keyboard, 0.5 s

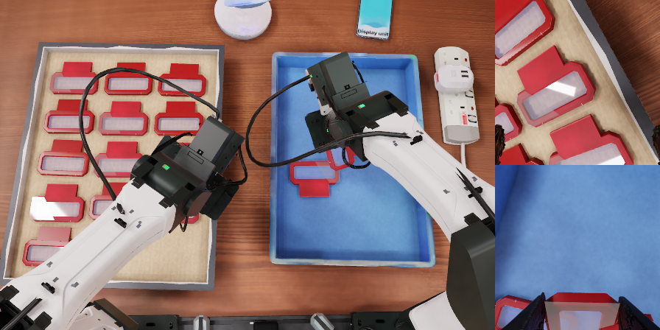R 145 792 324, 1 93 38, 95 -13 30, 45. L -101 774 229, -9 92 39, 80 29 -52, 91. Camera 888, -1 95 30, 100 1 0

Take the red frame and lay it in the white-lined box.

R> a28 r9 s2 i6 e16 j12 x14 L> d6 r6 w17 i6 q16 l13
